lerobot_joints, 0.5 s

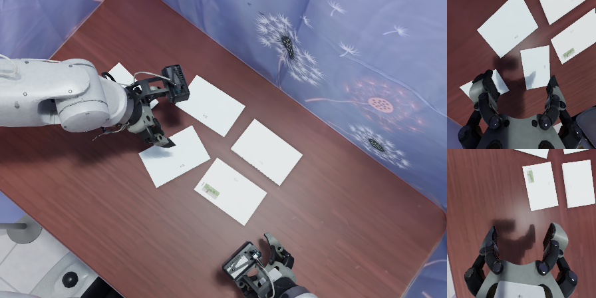R joints 0 -23 -37 -113 -41 -14 9, 309 -147 79, 18 64 -75, 98 -20 6, 100. L joints 30 -38 -12 -102 17 13 -48, 427 165 96, 31 -31 -90, -56 -82 9, 99. Camera 311 -64 956, 16 10 -98, 58 -81 1
{"right_j1.pos": 0.3, "right_j2.pos": -23.2, "right_j3.pos": -36.9, "right_j4.pos": -113.5, "right_j5.pos": -41.1, "right_j6.pos": -13.9, "right_j7.pos": 9.4, "right_grip.pos": 83, "left_j1.pos": 29.7, "left_j2.pos": -37.6, "left_j3.pos": -12.3, "left_j4.pos": -102.3, "left_j5.pos": 17.0, "left_j6.pos": 13.0, "left_j7.pos": -47.9, "left_grip.pos": 82}

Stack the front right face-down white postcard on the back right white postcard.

{"right_j1.pos": 1.5, "right_j2.pos": -47.2, "right_j3.pos": -28.5, "right_j4.pos": -105.9, "right_j5.pos": -27.0, "right_j6.pos": -10.5, "right_j7.pos": 38.6, "right_grip.pos": 83, "left_j1.pos": 37.3, "left_j2.pos": -26.3, "left_j3.pos": -14.5, "left_j4.pos": -99.4, "left_j5.pos": 21.2, "left_j6.pos": -4.7, "left_j7.pos": -19.7, "left_grip.pos": 83}
